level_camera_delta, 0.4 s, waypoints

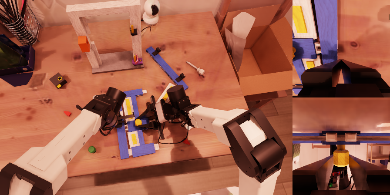R -25 707 205, -92 34 -19, 20 0 -98, 26. L -127 723 208, -3 98 17, -98 0 -21, 0. Camera 752, 0 91 40, 100 0 0

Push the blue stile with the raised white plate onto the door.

R505519504498505492474 L495509501500501501500
